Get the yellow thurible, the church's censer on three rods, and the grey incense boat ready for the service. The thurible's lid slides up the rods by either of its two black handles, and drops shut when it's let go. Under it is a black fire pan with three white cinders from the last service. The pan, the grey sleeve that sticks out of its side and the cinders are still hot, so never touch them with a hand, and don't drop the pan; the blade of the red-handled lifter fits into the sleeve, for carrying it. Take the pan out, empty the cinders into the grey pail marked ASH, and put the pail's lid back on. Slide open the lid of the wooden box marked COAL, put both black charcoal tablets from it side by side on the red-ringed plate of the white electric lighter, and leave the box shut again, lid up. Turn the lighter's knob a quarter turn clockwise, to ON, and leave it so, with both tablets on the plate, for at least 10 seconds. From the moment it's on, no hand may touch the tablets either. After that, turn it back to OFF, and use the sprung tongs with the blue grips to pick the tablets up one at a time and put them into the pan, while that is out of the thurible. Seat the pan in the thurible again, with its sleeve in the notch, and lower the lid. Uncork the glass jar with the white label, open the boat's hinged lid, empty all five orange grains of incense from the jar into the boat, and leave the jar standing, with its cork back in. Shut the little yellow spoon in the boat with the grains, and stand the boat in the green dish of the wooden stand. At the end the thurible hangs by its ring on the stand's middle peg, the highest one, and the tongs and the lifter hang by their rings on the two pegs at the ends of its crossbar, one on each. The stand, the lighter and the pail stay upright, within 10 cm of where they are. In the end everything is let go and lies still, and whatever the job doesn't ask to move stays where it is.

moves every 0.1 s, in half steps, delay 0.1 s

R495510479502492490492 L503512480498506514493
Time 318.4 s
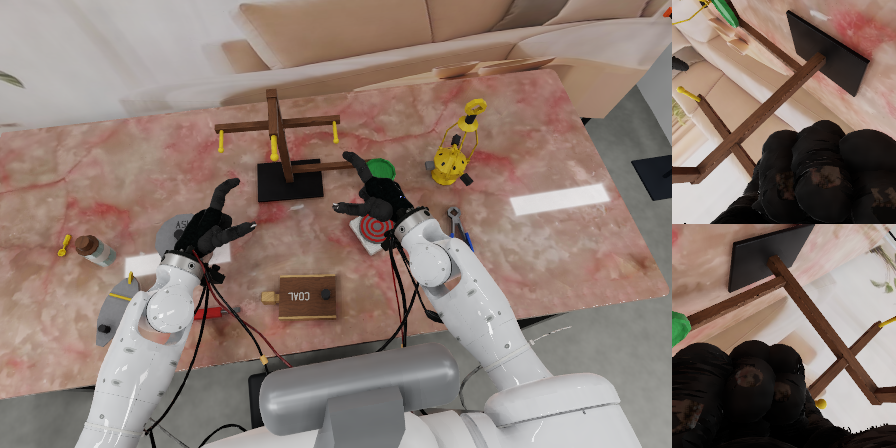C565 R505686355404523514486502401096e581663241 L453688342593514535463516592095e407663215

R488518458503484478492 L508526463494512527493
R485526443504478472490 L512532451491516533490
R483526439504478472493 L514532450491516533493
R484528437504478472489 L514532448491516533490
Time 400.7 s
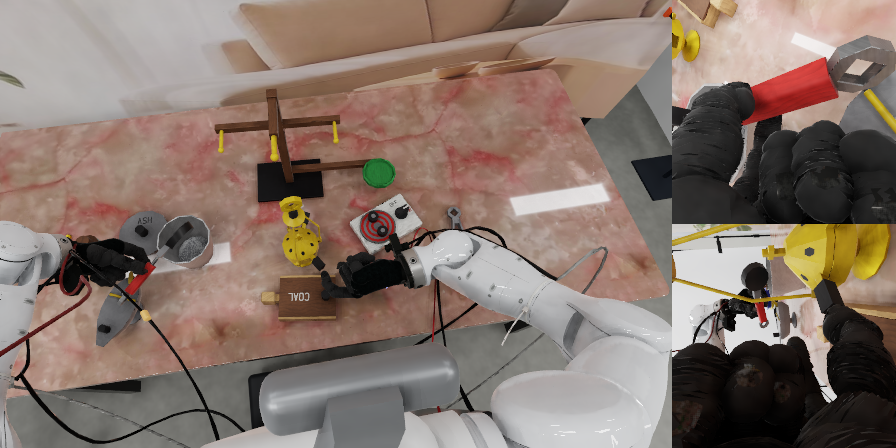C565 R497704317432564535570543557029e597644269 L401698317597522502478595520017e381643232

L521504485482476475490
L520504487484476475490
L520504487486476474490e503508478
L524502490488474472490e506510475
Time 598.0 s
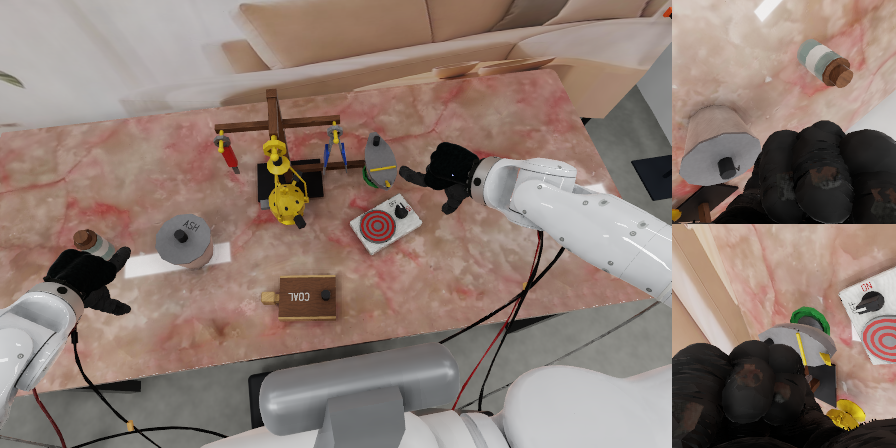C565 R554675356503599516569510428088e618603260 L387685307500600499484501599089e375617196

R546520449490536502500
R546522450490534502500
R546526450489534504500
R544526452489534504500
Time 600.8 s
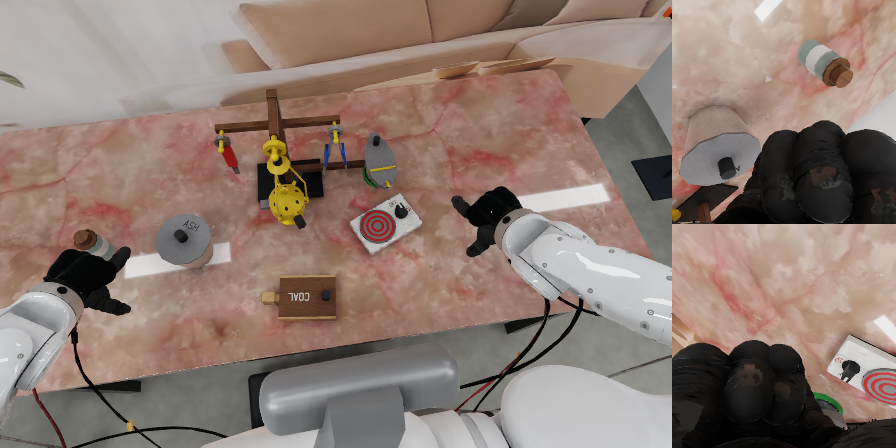C565 R574685335501600500515500401088e620594247 L387685307500600499484501599089e375617196

hold
hold
hold
hold
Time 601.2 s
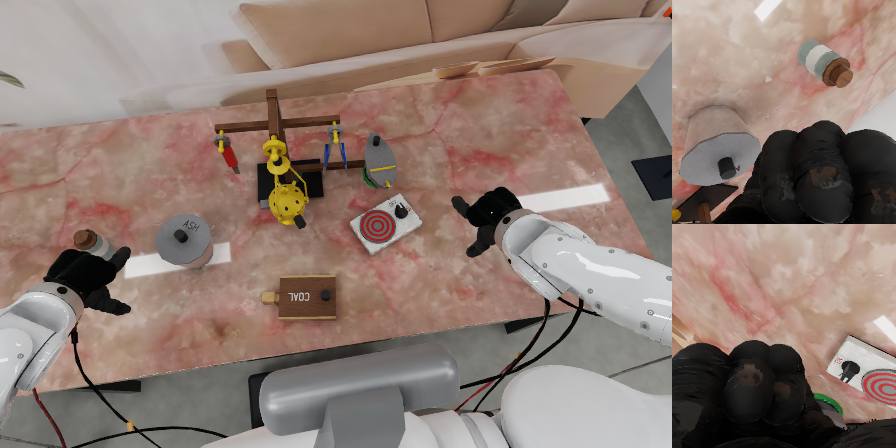C565 R574685335501600500515500401088e620594247 L387685307500600499484501599089e375617196

hold
hold
hold
hold
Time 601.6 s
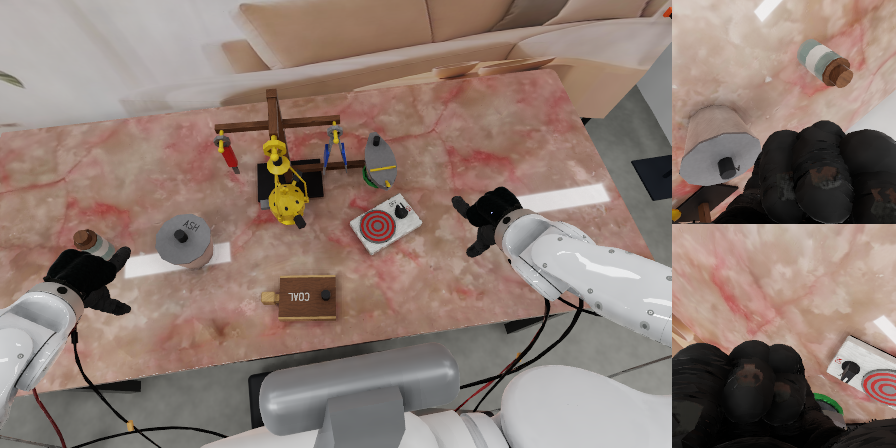C565 R575685335501600500515500401088e620594247 L387685307500600499484501599089e375617196

hold
hold
hold
hold
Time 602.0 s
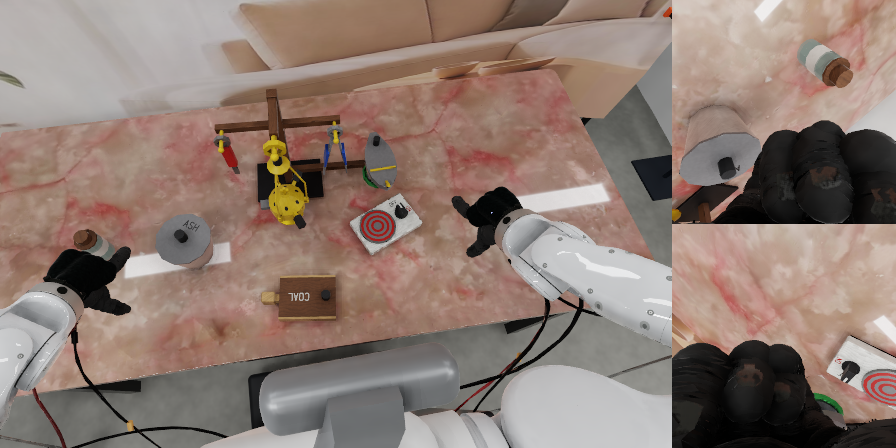C565 R575685335501600500515500401088e620594247 L387685307500600499484501599089e375617196

done
